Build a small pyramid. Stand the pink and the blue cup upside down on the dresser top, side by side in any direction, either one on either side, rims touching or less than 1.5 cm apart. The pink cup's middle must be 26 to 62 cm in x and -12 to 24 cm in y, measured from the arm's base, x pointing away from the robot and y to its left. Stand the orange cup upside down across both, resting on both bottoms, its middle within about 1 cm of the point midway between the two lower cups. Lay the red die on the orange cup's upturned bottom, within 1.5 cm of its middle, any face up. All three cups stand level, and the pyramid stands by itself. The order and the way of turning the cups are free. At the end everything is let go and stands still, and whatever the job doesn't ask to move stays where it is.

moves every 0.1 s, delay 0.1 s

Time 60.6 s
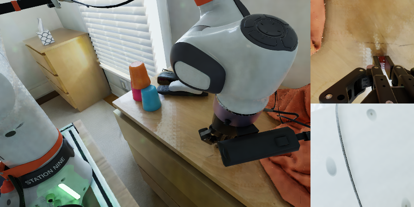C539 R530604327497597522401500486015e458450328

R485431515502487501490
R470432529503488502490
R459437539504488503490
R453452543504489503490
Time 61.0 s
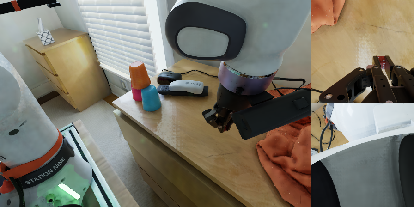C539 R528586331495598521404501471015e446444318

R452464543503490503490
R454475539502491502490
R456480537500491503490
R457483535499491503490
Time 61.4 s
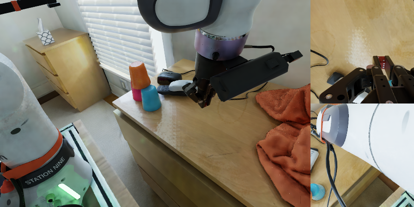C539 R518576344492597523408502460015e434440306

R460483534499491503490
R460483534499492502490
R461483533499492502490
R461483532498492502490
